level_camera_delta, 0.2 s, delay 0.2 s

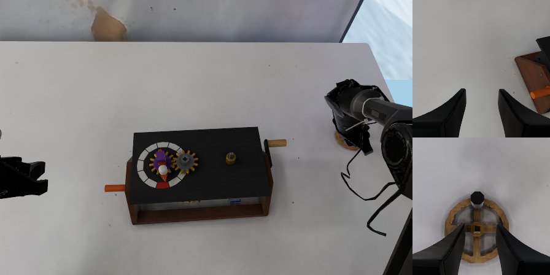R 404 660 418, 48 87 13, 29 -2 -96, 36. L -311 486 234, 14 75 65, 98 0 -20, 39. Camera 683, 2 85 52, 100 -2 0

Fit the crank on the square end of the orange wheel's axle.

R498500503501499501469 L500500500500500500501
